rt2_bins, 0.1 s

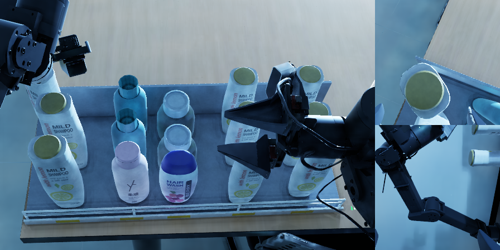R 325 -84 327, 5 100 0, 0 0 -100, 85. L 486 214 255, 54 21 -81, 36 -93 0, 73. Camera 5 1 872, 52 -4 -85, -1 -100 4

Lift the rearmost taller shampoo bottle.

0 128 128 128 128 128 128 0 128 128 128 128 128 128 32
